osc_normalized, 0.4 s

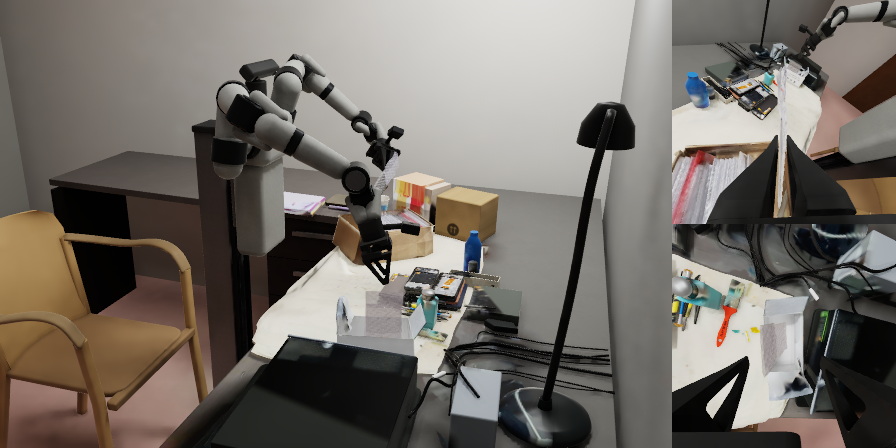R 464 -320 216, 34 -9 -94, 25 -95 18, 87. L 278 322 291, 34 -86 -38, -79 -48 39, 10. Camera 832 -1654 846, -32 88 -34, 94 34 0

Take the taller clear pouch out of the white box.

[-0.001, -0.003, -0.008, 0.003, 0.004, -0.003, -0.96, -0.009, 0.059, -0.011, -0.098, 0.047, 0.127, 1.00]
